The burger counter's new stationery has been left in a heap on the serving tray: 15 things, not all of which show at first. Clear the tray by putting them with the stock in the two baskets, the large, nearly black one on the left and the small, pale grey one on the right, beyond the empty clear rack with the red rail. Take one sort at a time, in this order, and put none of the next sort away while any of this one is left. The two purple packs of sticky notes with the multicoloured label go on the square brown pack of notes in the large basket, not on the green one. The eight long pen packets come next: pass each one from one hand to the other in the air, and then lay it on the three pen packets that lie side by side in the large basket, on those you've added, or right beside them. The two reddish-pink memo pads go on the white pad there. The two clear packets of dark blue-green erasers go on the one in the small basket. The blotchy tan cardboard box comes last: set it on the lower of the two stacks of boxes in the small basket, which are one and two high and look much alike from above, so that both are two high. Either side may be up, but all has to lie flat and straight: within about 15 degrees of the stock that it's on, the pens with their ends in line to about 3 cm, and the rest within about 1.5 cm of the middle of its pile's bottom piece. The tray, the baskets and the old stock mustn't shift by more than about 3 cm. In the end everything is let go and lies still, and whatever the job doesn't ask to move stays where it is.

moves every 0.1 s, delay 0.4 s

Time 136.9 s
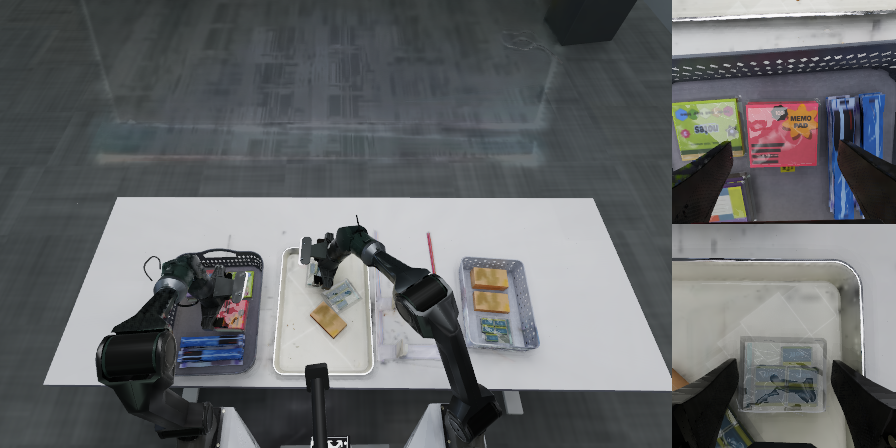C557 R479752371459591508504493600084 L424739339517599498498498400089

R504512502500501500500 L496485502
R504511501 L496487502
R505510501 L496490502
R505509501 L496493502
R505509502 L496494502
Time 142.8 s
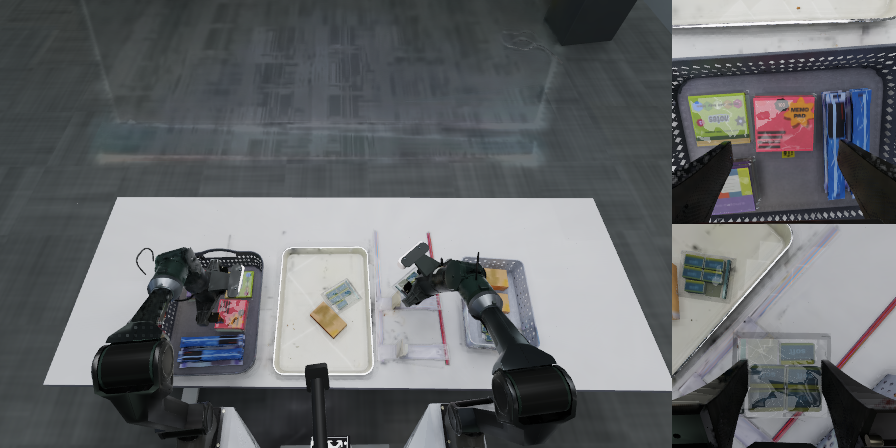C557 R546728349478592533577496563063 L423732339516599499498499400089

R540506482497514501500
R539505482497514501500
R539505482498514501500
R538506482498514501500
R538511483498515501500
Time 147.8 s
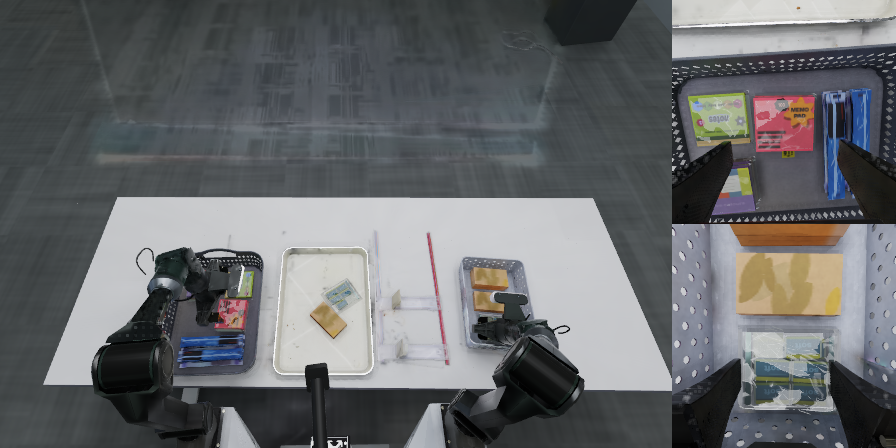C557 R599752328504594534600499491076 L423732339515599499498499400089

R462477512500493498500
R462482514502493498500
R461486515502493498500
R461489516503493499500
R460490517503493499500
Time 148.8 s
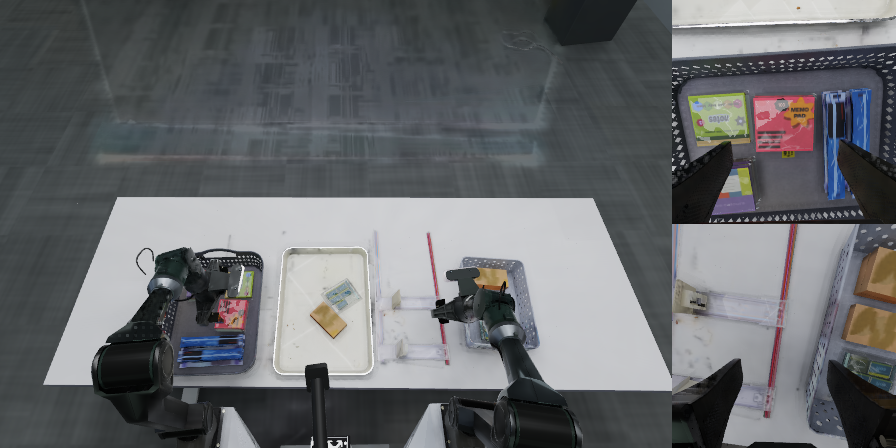C557 R567735335498596529599498514076 L423732339515599499498499400089

R456494515501493500500
R455493515501493500500
R456493514501493500500
R455493514501493500500
R455493514501493501500
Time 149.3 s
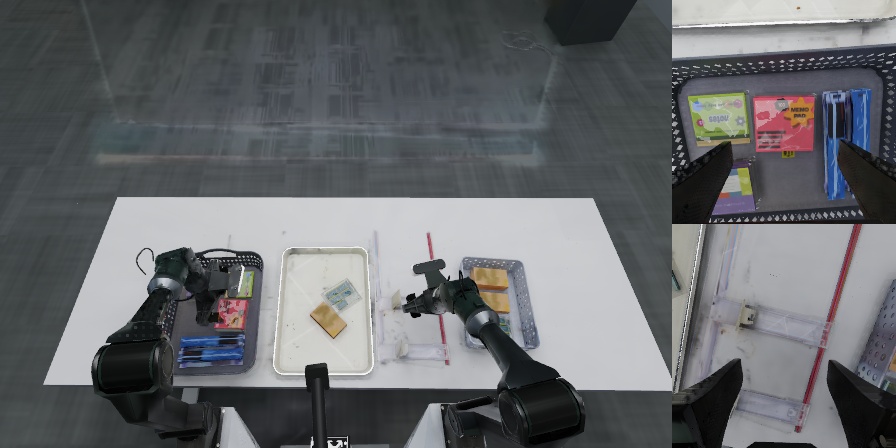C557 R550735339495596527597498524076 L423732339515599499498499400089

R455493514501493501500
R454493514501493501500
R454493514501492501500
R454493513501492501500
R454497513501492501500
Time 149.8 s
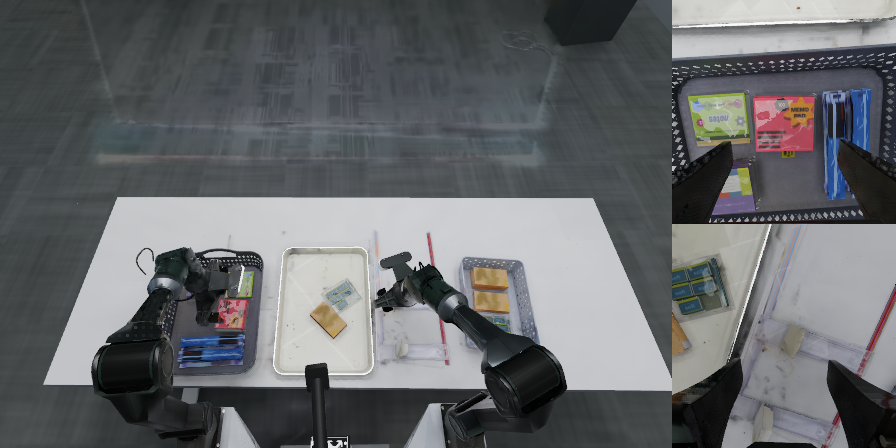C557 R533735343494597524594498534076 L423732339515599499498499400089

R454500512501493501500
R457502511501493501500
R469500509501495501500
R475501508501495501500
R478503507502495501500
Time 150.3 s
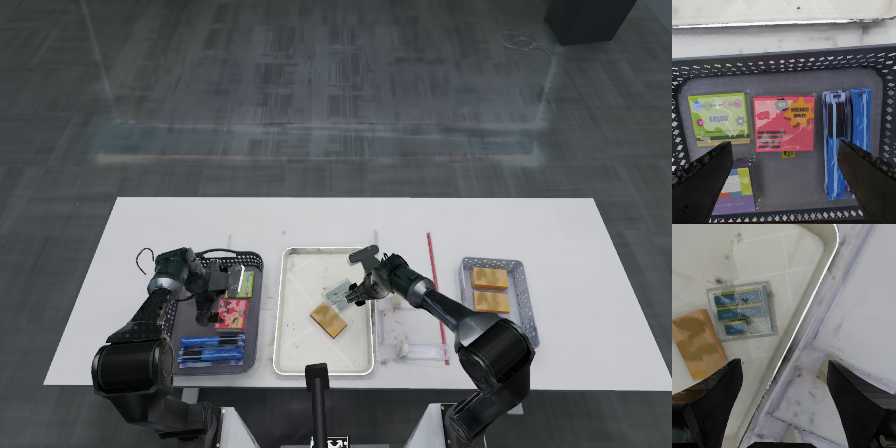C557 R515736348491597521590498543076 L423732339515599499498499400089

R478503507502495502500
R479502506502496502500
R480499508503496503500
R481497508503496503500
R482496507503497503500
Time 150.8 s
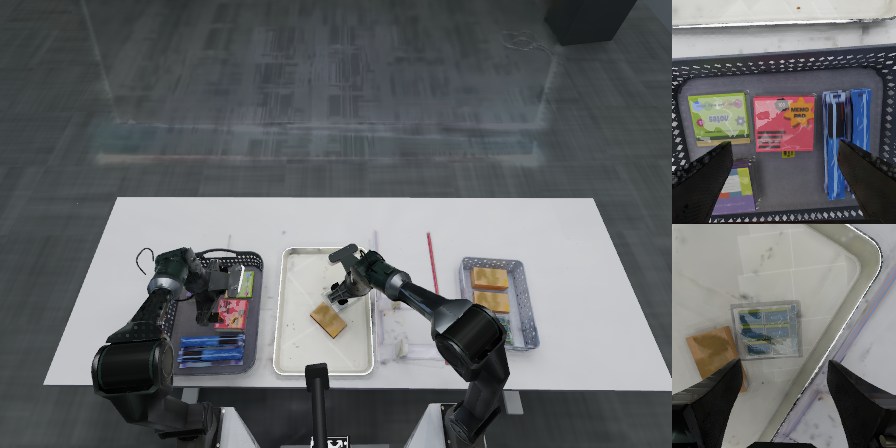C557 R505740350491598519587498549076 L423732339515599499498499400089

R483496507503497503500
R483496506503497503500
R483496507503497503500
R485494506503497504500
R488493506503498504500
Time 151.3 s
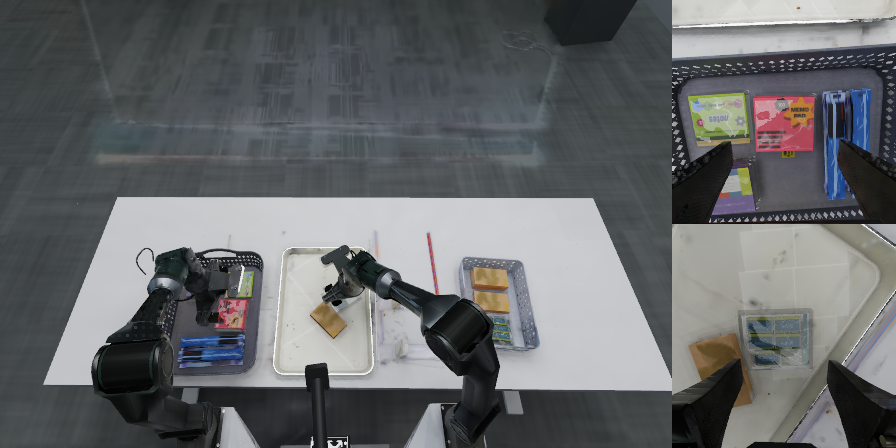C557 R501743351492598518586498551076 L423732339515599499498499400089

R490492505503498504500
R490492505503499503500
R491492505503499503500
R491492505503499503500
R492493504502499503500
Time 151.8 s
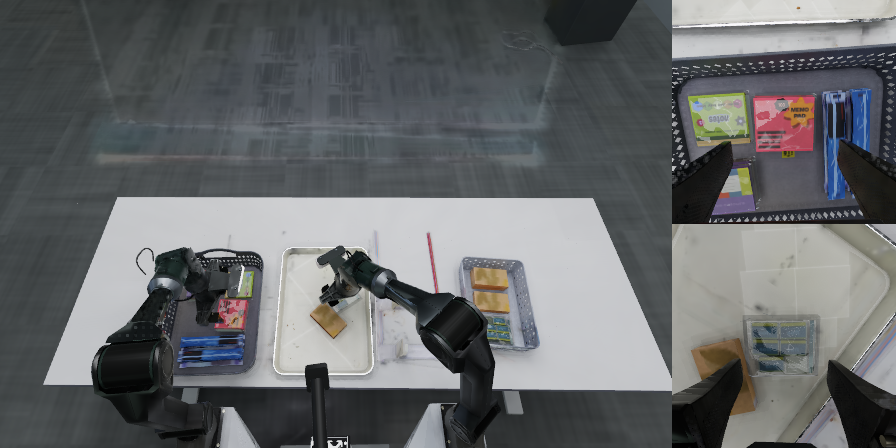C557 R499744351491598518585498553076 L423732339515599499498499400089

R494494502
R497496501
R499498500
R499498500
hold
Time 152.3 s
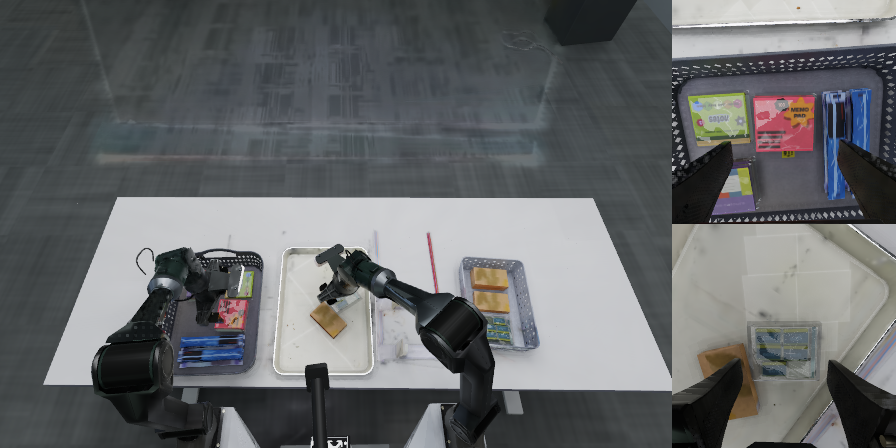C557 R497743352489598519584499554076 L423732339515599499498499400089

hold
R497506505507500503500
R494514511513500507500
R494521510513500507500
R497523507510500505500
R499521505506500503500
R501521502504500501500
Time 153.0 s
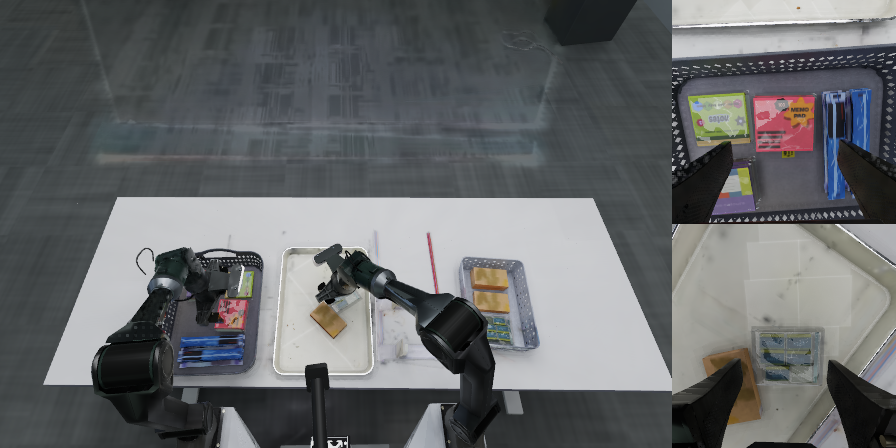C557 R496743353486596523584499554076 L423732339515599499498499400089

R502520501
R503516499
R503515498
R504515497
R504517497
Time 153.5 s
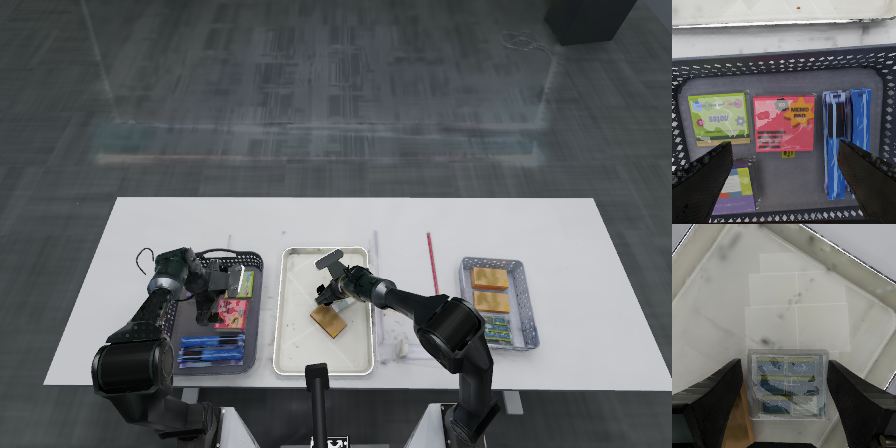C557 R493749357479591536584499554076 L423732339515599499498499400089

R505518496
R505516496
R505513496
R504510497
R504509497
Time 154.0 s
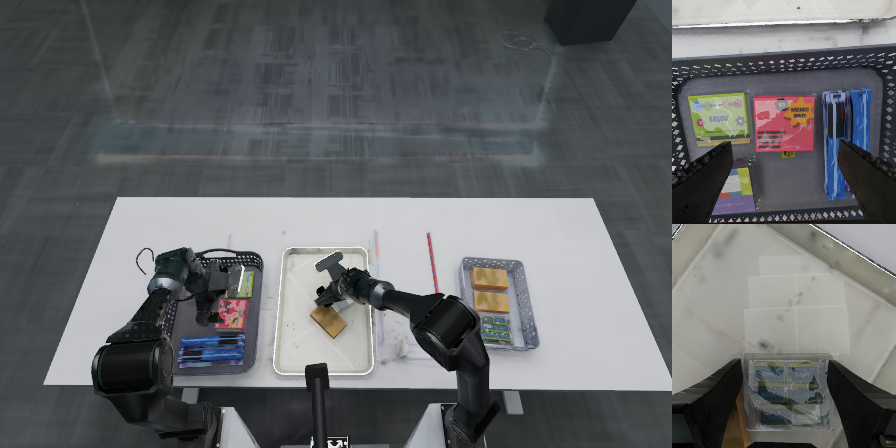C557 R493752357478590537584498554076 L423732339515599499498499400089

R504509497
R504507497
R503504498
R501502499
hold
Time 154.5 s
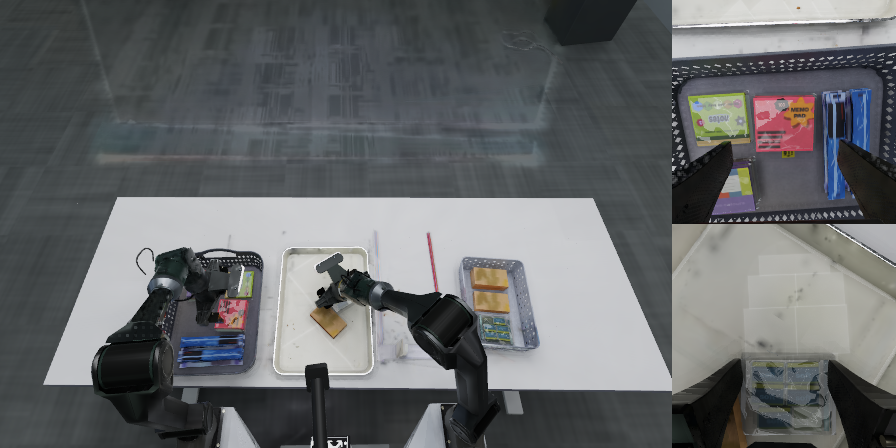C557 R493755357479591537584498554076 L423732339515599499498499400089

hold
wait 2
R500500500500500500480
R500499500500500500480
R500499500500500500489
R500499500500500500493
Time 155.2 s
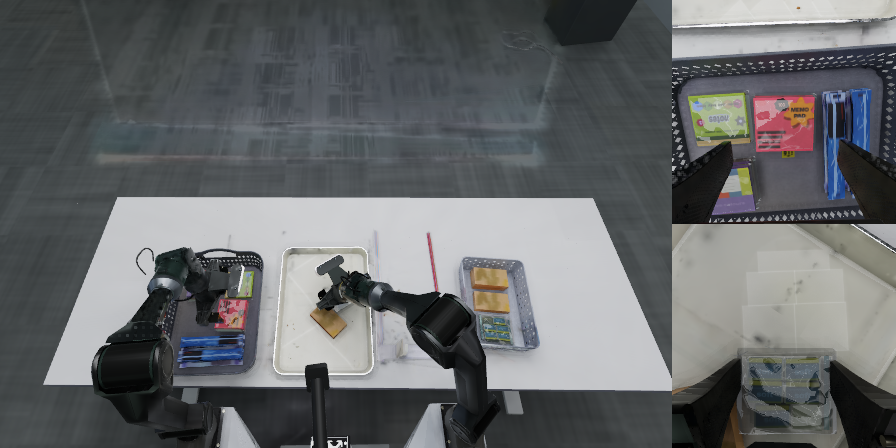C557 R494756356480591536584497554076 L423732339515599499498499400089

R500487500500500500493
R501475500500500500494
R500464500500500500504
R498456501
R497466502
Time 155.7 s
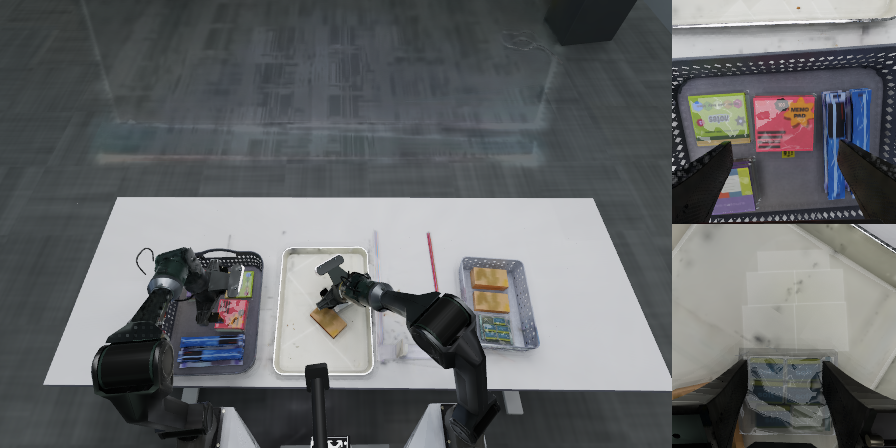C557 R494756356480591536584497554063 L423732339515599499498499400089

R498479501
R499489501
R498492501
R498492502
R498491502
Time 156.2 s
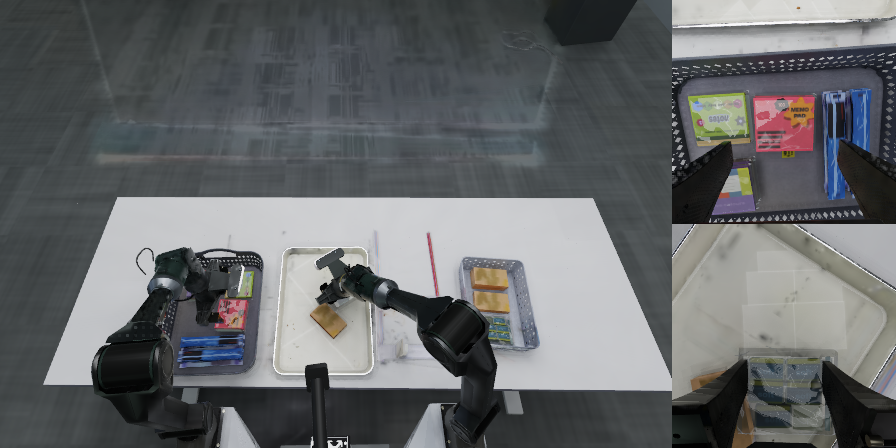C557 R495746356481592535584497554063 L423732339515599499498499400089

R498492501
R499495501
R499498501
hold
hold
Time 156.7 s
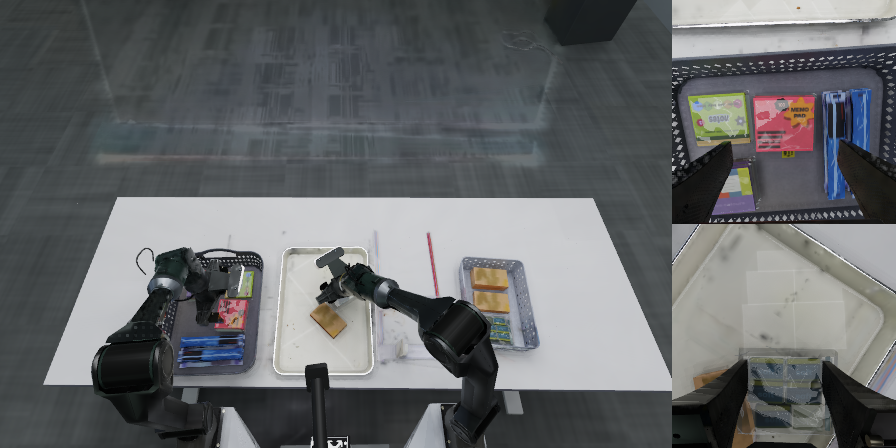C557 R495745356481592535584497554063 L423732339515599499498499400089

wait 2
R514496497500503500500
R528491495500506500500
R539488492499507500500
R544488492499508499500
R545489491499508499500
R544490490499508499500
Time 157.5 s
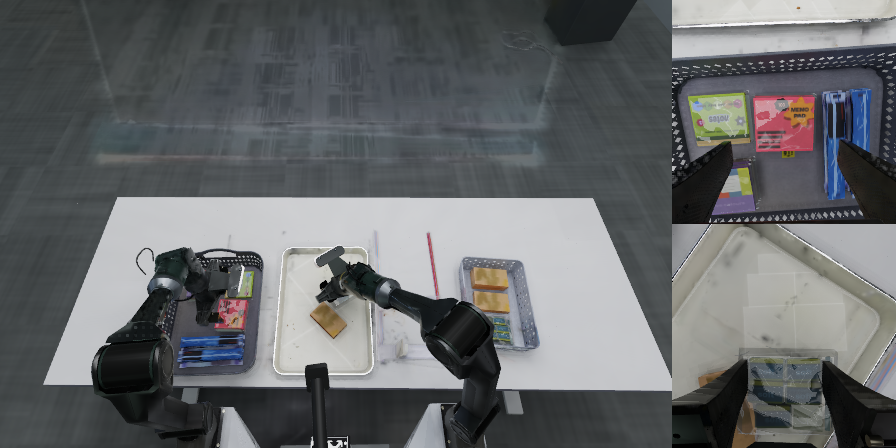C557 R495742356480591536584498554063 L423732339515599499498499400089

R545491489498508499500
R544493489498508499500
R545496489498508499500
R546499488498508499500
R546501488498508499500
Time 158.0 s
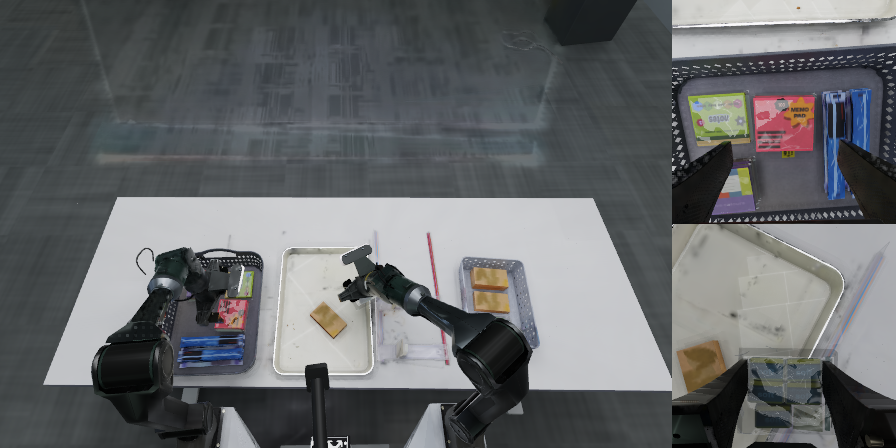C557 R512735353483591539590498544063 L423732339515599499498499400089

R546503488499507499500
R546504488499507499500
R545504489499507499500
R544504490499507500500
R544504489499507500500
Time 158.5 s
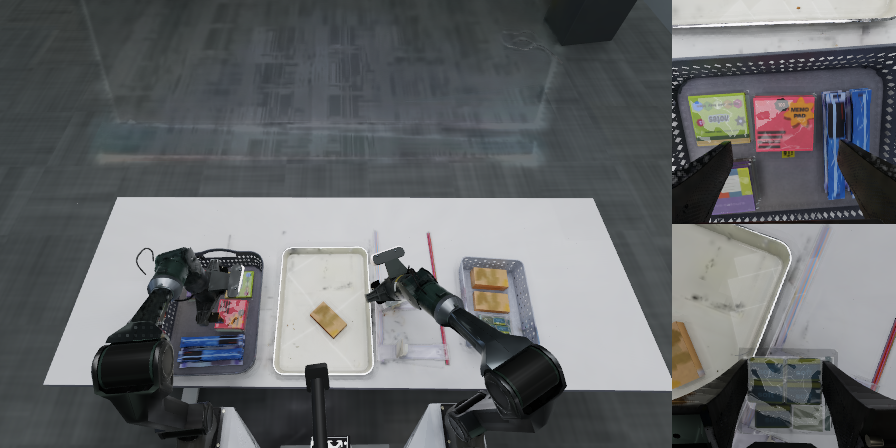C557 R530732349488591539594498534063 L423732339515599499498499400089

R544504489499507500500
R543504488499507500500
R543504488499507499500
R543505487498507499500
R544505487498507500500
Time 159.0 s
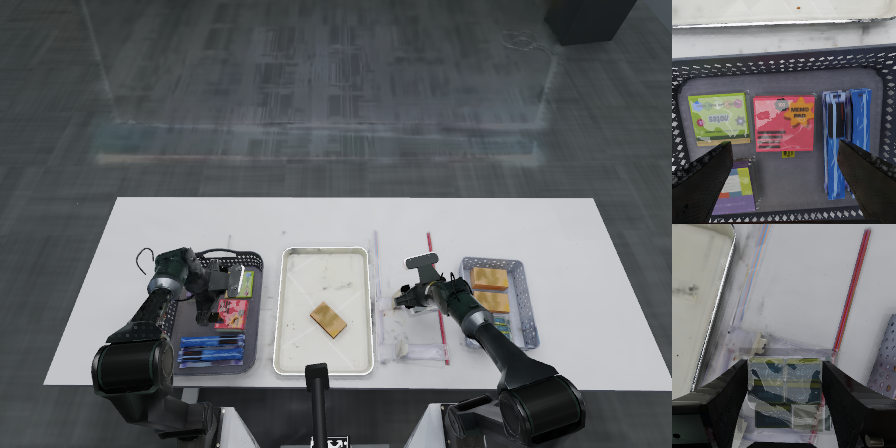C557 R548732345492591540597498524063 L423732339515599499498499400089

R543505486498507500500
R542505486498507500500
R542506486498507500500
R542507486498507500500
R541507486498507500500
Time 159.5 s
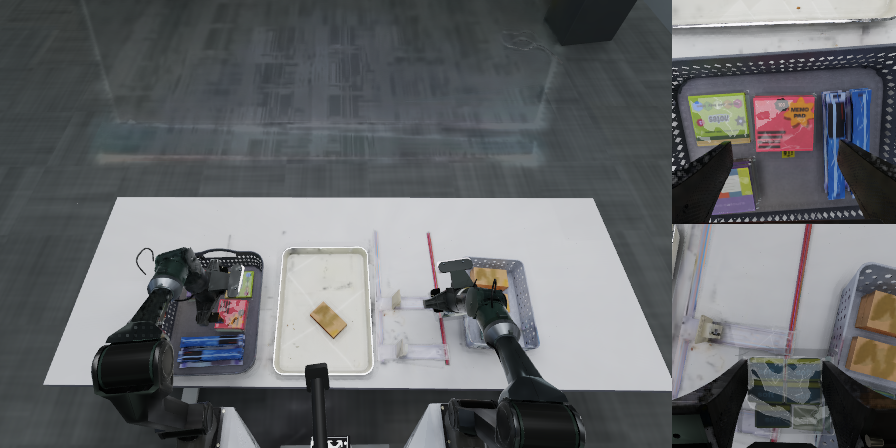C557 R566732342497591540599498513063 L422732339515599499498499400089

R539515487498507501500
R538522487498507501500
R536526488498507501500
R525520492498506500500
R518522494498505500500
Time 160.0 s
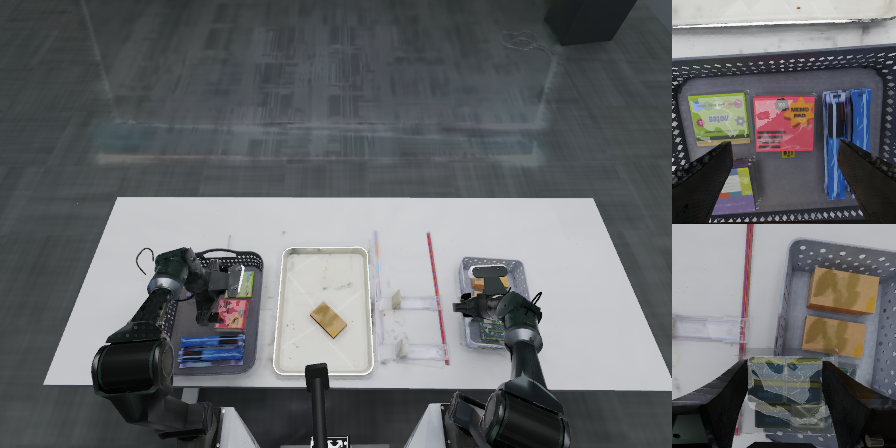C557 R584732338502591541600497503063 L422732339515599499498499400089

R515525494499505501500
R514527493499504501500
R512524494499503501500
R510520494498503501500
R508518494498503501500
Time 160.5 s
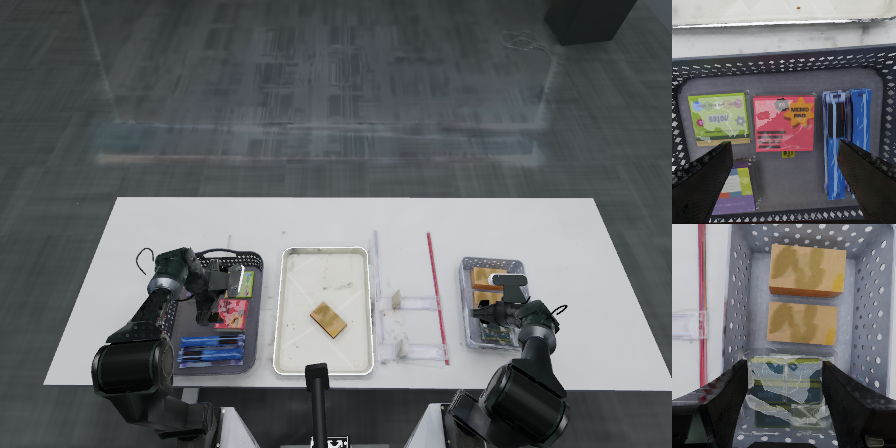C557 R596739335504592540600497496063 L422732339515599499498499400089

R505515494498503501500
R502514495
R500514495
R500516495
R499516495
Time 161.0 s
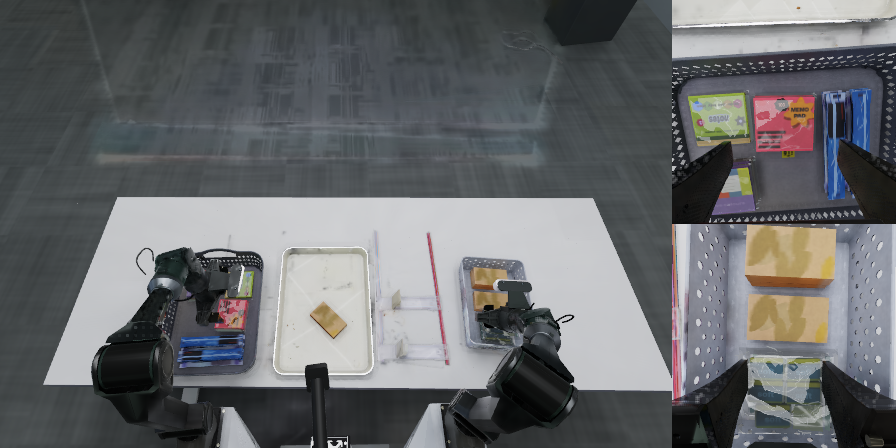C557 R600745334505592540600498493063 L422732339515599499498499400089

R499514495
R499511494
R499509494
R499508494
R499508494
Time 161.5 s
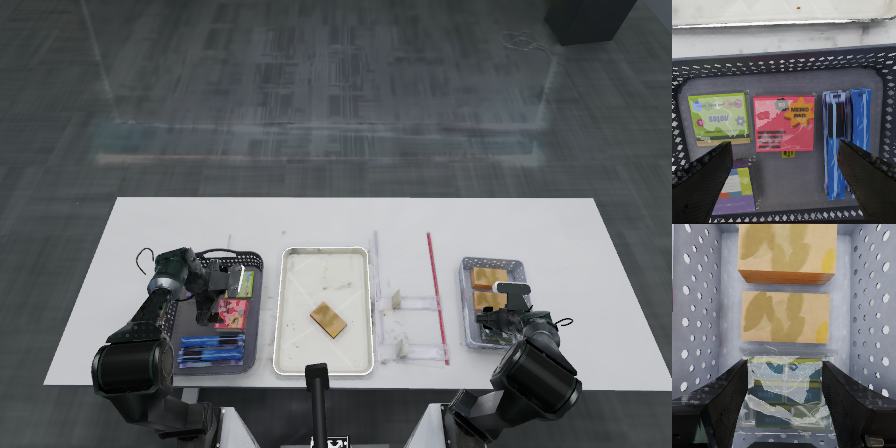C557 R601748334505592540600498492063 L422732339515599499498499400089

R499508494
R499508494
R499506495
R499503497
hold
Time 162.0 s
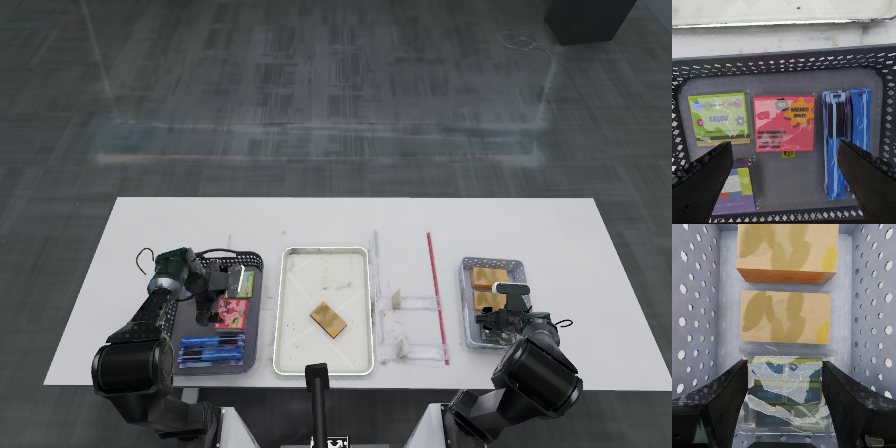C557 R601749334505592540600498492063 L422732339515599499498499400089

hold
hold
R500500500500500500514
R500500500500500500510
hold
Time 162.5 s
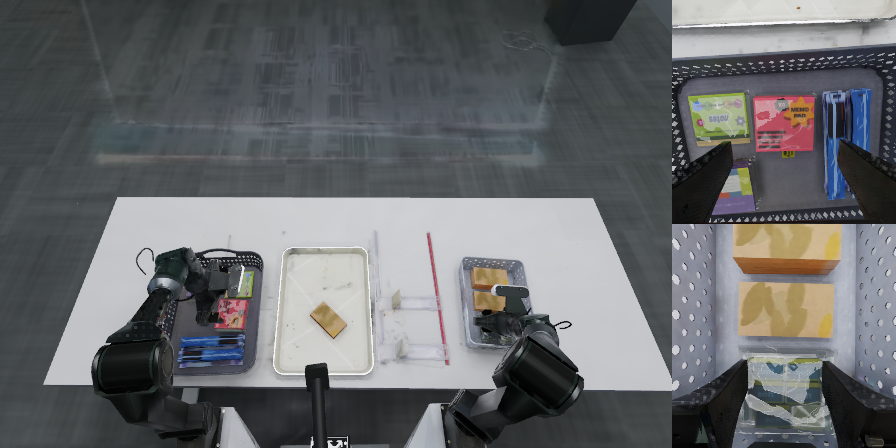C557 R600751333505592538600498491063 L422732339515599499498499400089

hold
R495483500500499500500
R492467501499498500500
R476457501498493499500
R462455502496488498500
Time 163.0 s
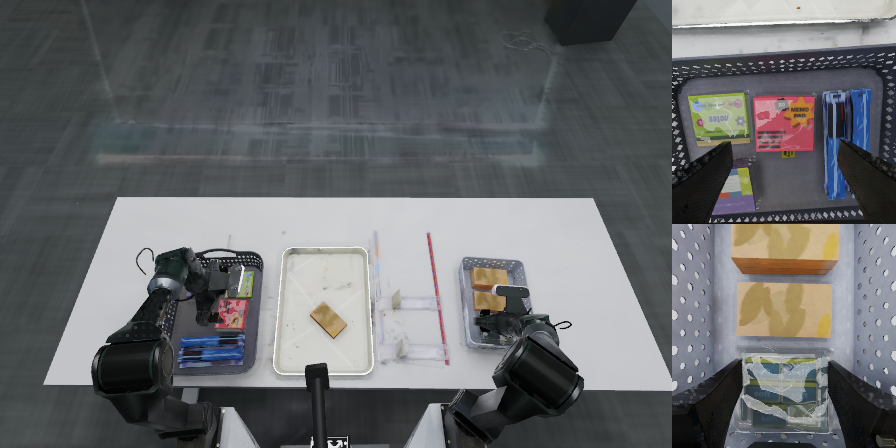C557 R601751333506592538600498491073 L422732339515599499498499400089

R455466501495487498500
R456476500495489498500
R459482500496490497500
R460486502497491497500
R460490502497491497500
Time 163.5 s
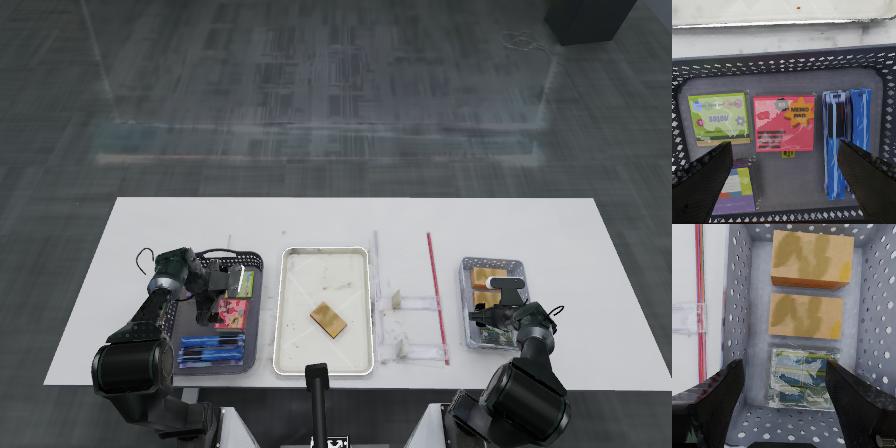C557 R592739333503593536600497498073 L422732339515599499498499400089

R459493503497491497500
R459493503498491497500
R459493503498491497500
R459494503498491498500
R458495503498491498500
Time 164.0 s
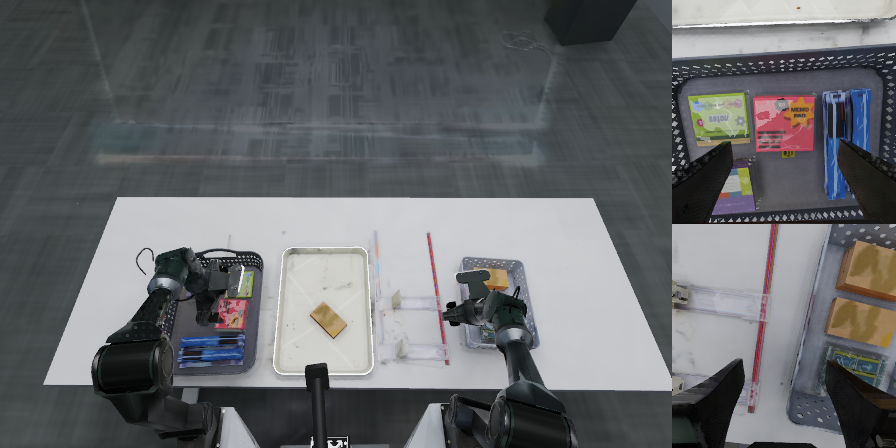C557 R573735333500596529599496514073 L422732339515599499498499400089

R458496503497491498500
R458497503497491497500
R458497503497491497500
R457497503497491497500
R458498503497491498500
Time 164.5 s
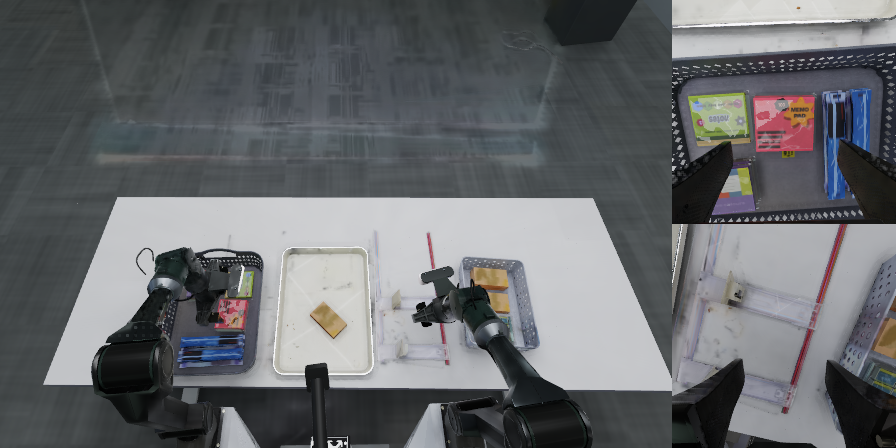C557 R555734333498597525596495527073 L422732339515599499498499400089

R458500503497491498500
R457502503497491498500
R458503503498491497500
R458504503498490497500
R458506502498490498500
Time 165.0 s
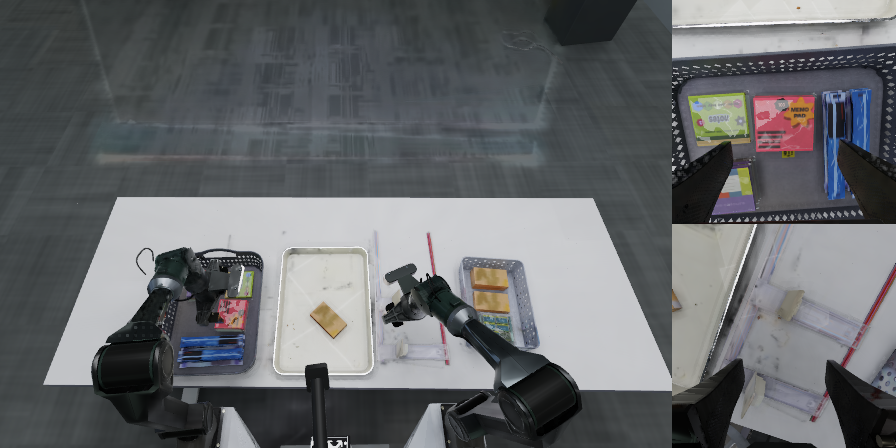C557 R537734333498598519591494540073 L422732339515599499498499400089

R457506502497490498500
R457507502497491498500
R456507501497490498500
R457507500497490498500
R456507500497490499500
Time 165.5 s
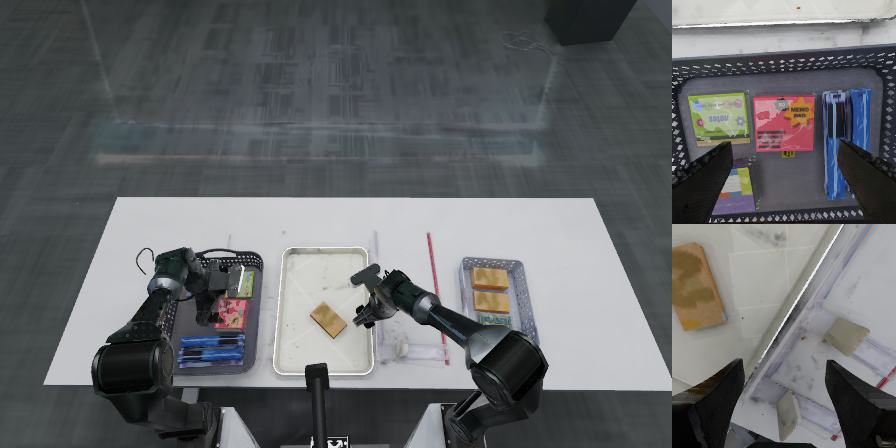C557 R520738334498599514585494553073 L422732339515599499498499400089

R456506500496490499500
R457506500496490499500
R471503499498493499500
R480508499499495499500
R485513500499496500500
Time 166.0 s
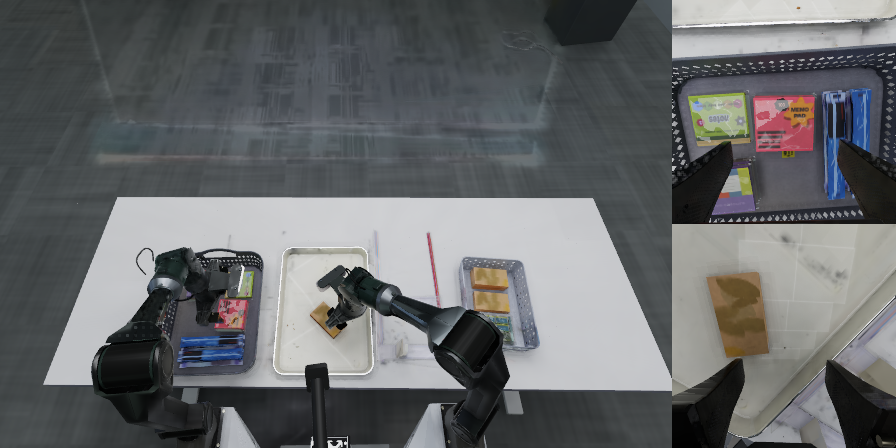C557 R502742335499600509577495563073 L422732339515599499498499400089

R486516501499496500500
R486514501500497500500
R486510502501497501500
R487506503501497502500
R489502503502498502500
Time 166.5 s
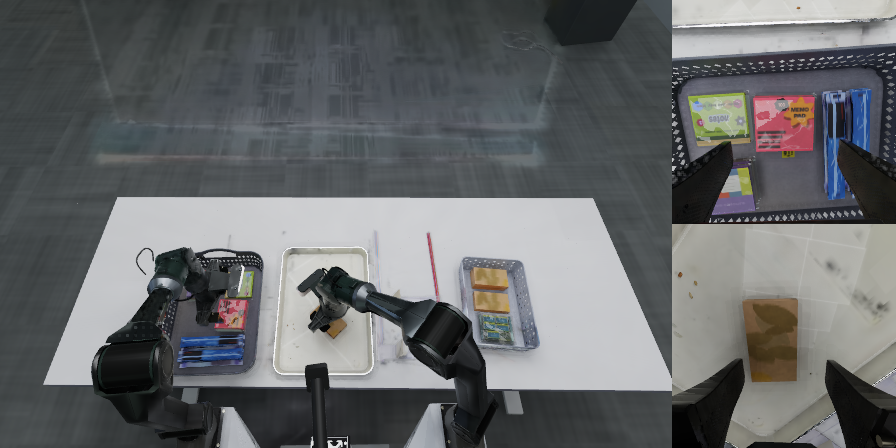C557 R493748335501600504572496569073 L422732339515599499498499400089

R491502503502498502500
R493503502
R494504502
R495505502
R496505501
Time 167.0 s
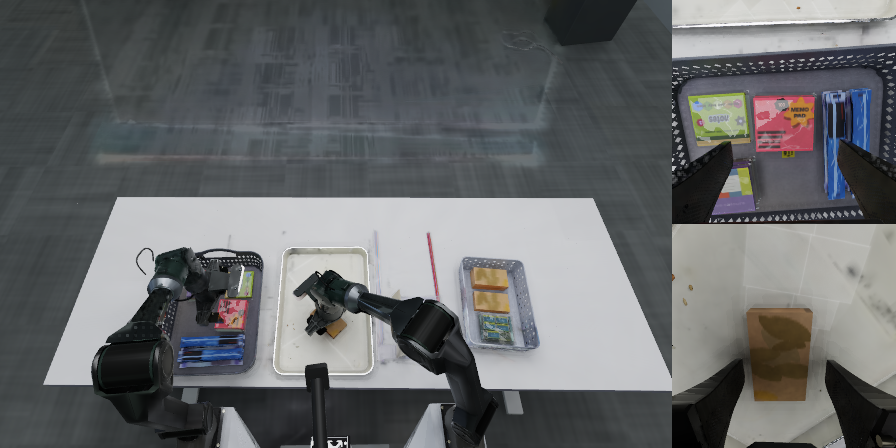C557 R490753334502600503570496571073 L422732339515599499498499400089

R497503500
R498501500
hold
hold
R498499499
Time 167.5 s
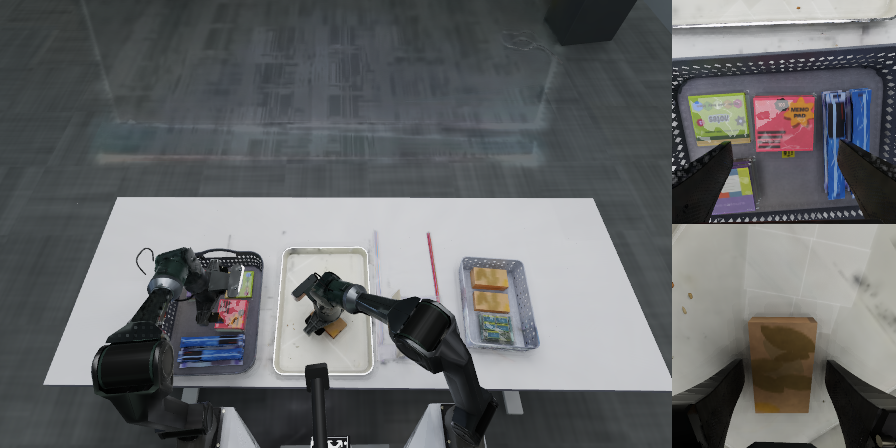C557 R489755335501600504570497571073 L422732339515599499498499400089

hold
hold
hold
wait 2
R500498500500500500466
R500497500500501500466
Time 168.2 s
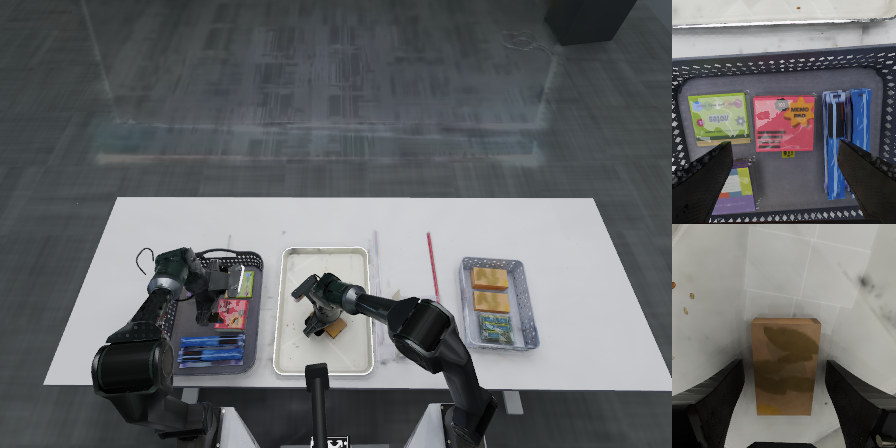C557 R489756335501600504570497572073 L422732339515599499498499400089

R500497500500501500480
R500497500500501500494
R500486500500500500494
R501474501500500500494
R500464501500500500504
R499458502
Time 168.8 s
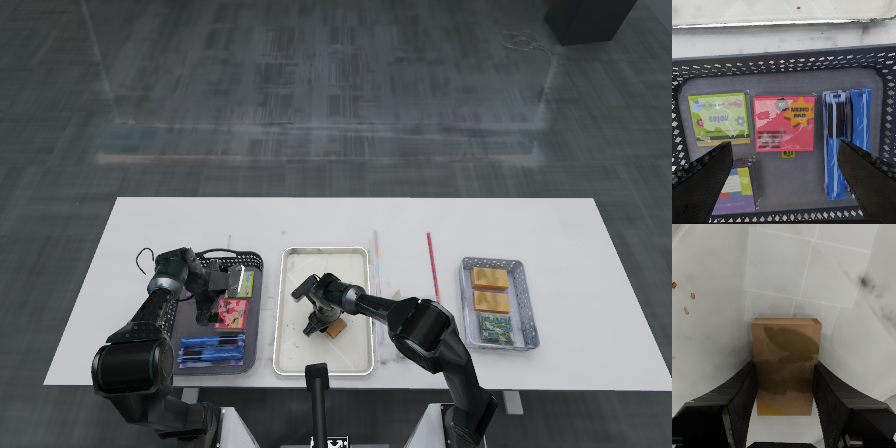C557 R488756335501600504570497572046 L422732339515599499498499400089

R499469501
R500482500
R500492500
R499495500
R498495501
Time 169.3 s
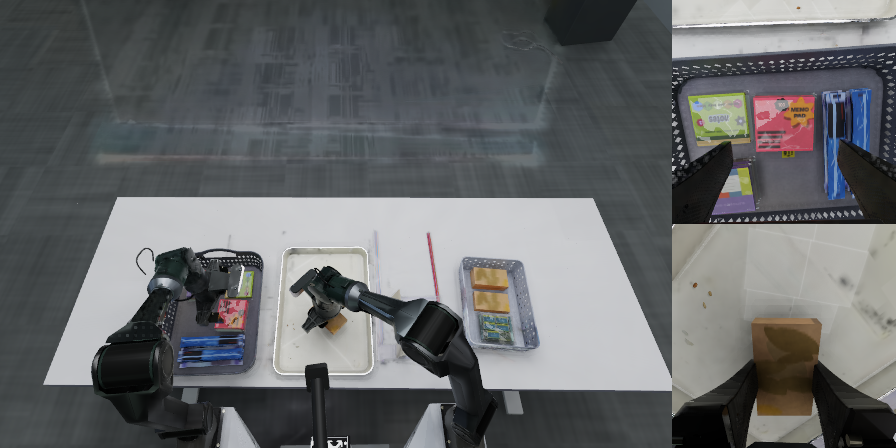C557 R489746335501600504570496571046 L422732339515599499498499400089

R498495501
R499495501
R499497500
R499498500
hold
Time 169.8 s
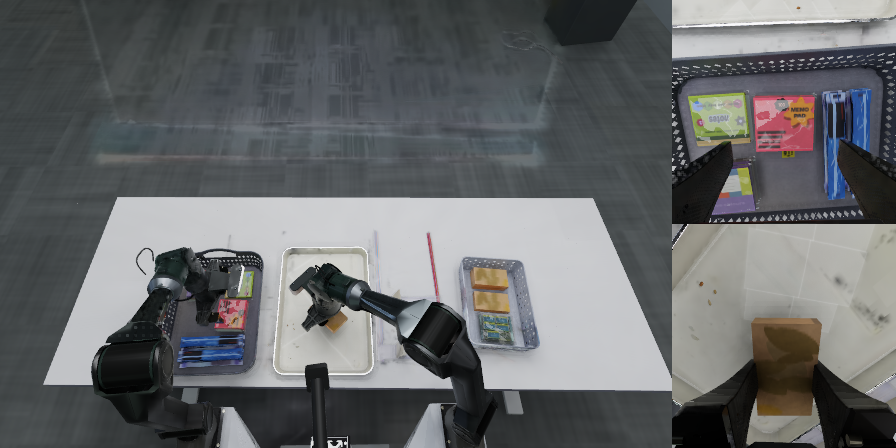C557 R489744335501600504570496571046 L422732339515599499498499400089

hold
hold
hold
R502500501
R503499501
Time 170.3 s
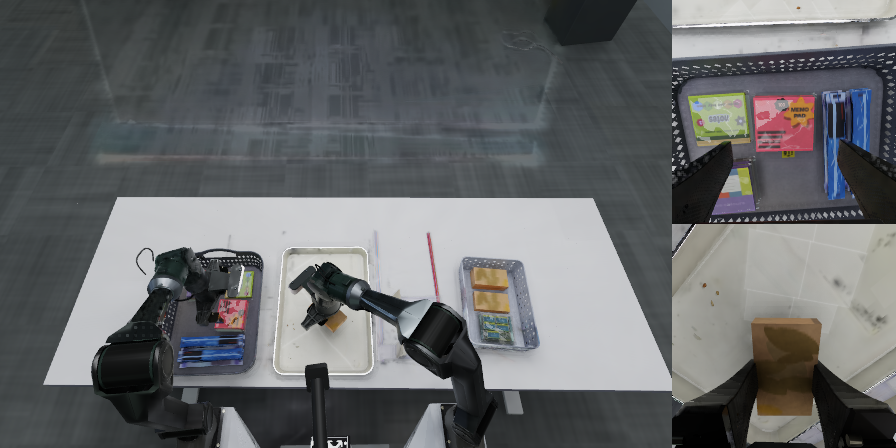C557 R488743335501600505570496572046 L422732339515599499498499400089

R517495503500497500500
R531492504500495500500
R540491505500493499500
R544491505500493499500
R544491504500493499500
R543490503499493499500
R543492504499492499500
R544494503499492499500
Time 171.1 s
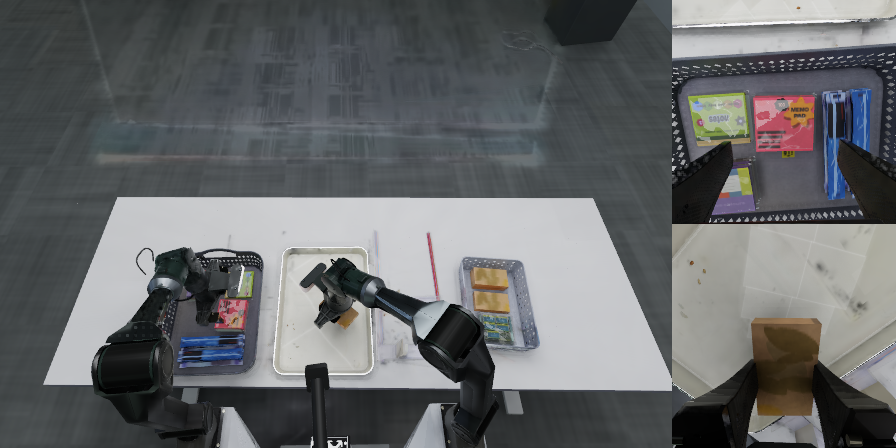C557 R497739336500600504566496575045 L422732339515599499498499400089

R545496503499492499500
R546499502499492499500
R546502503499492499500
R545503503499492499500
R544504503499492499500
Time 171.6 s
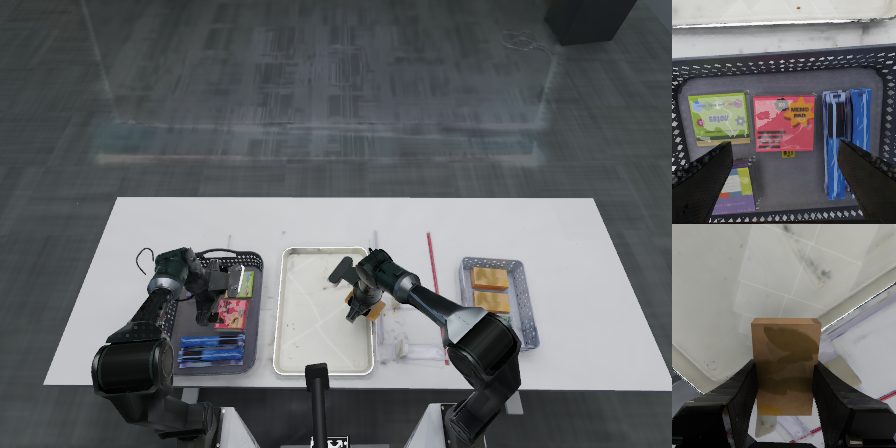C557 R514733339499600505558496582045 L422732339515599499498499400089

R544504503500492499500
R544504503500492499500
R544505504500492499500
R544505504500492500500
R544504504500492500500
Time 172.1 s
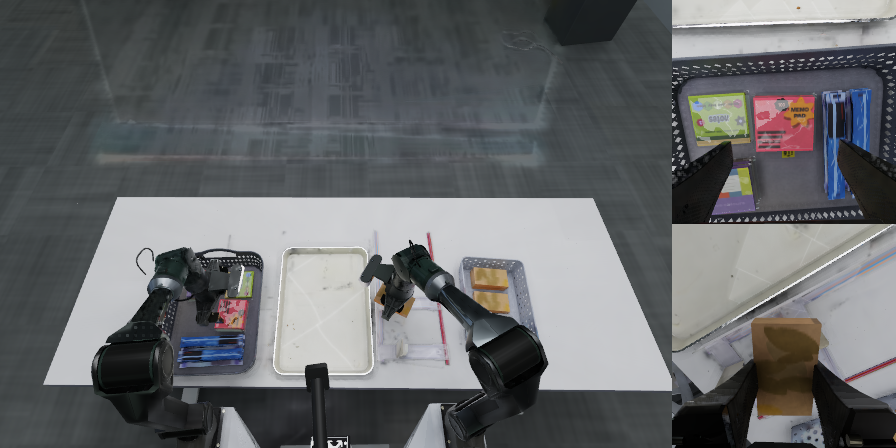C557 R533732340500600504549497587046 L422732339515599499498499400089

R544504504500492500500
R544504504500492500500
R543505503499492500500
R543505502499492499500
R543504502499492499500
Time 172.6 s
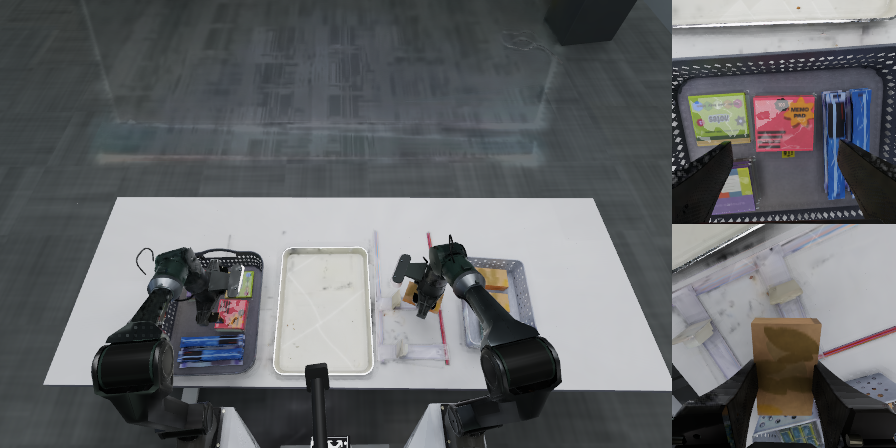C557 R552732342499600503539497592046 L422732339515599499498499400089

R543504504499492500500
R544506505499492500500
R544507505498492500500
R543508503498492500500
R541514503498492500500
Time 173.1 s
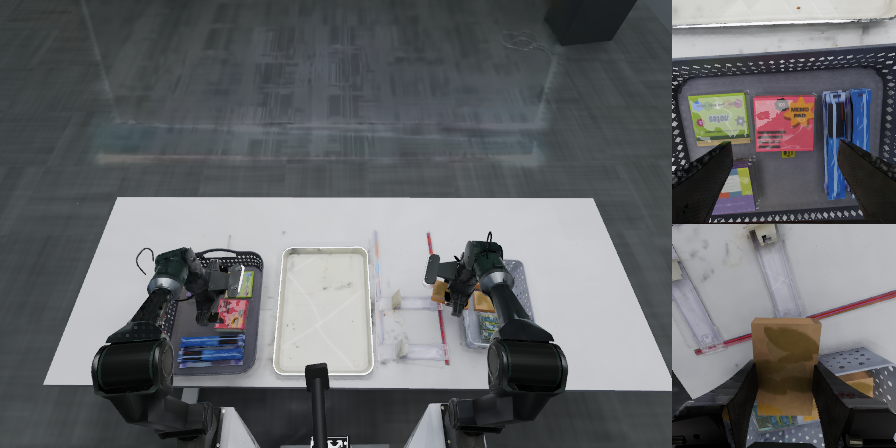C557 R570732343499600504529496596046 L422732339515599499498499400089

R540519503498492500500
R538523504498492500500
R526517504499495500500
R520520504500496500500
R516522503500497500500
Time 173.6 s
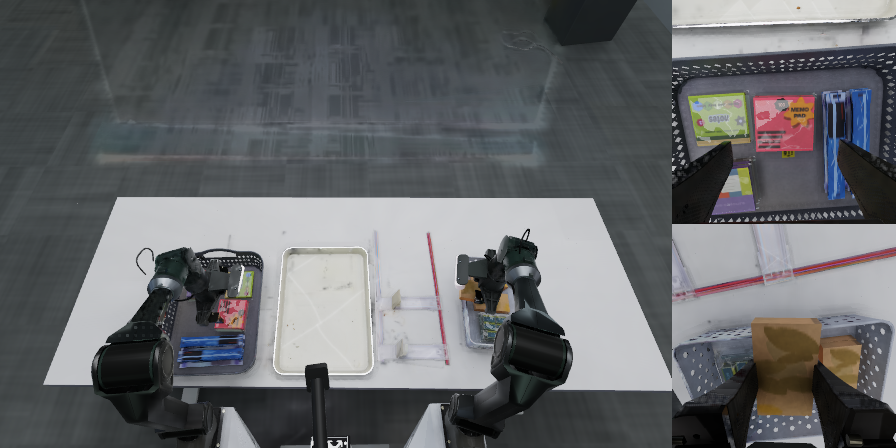C557 R588734345499600504519496598046 L422732339515599499498499400089

R516525503
R513523502500498500500
R511521500
R508519499499498501500
R505516497
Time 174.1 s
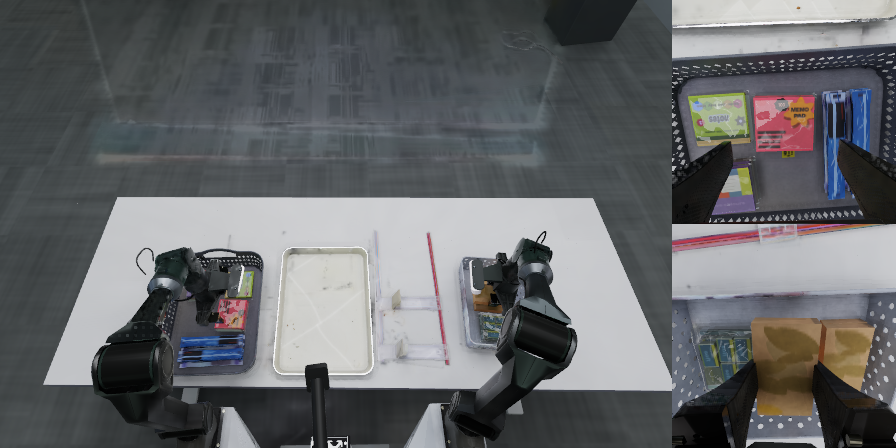C557 R598740346499600503512497599046 L422732339515599499498499400089

R502515497
R501515497
R500517496
R500518496
R499516495
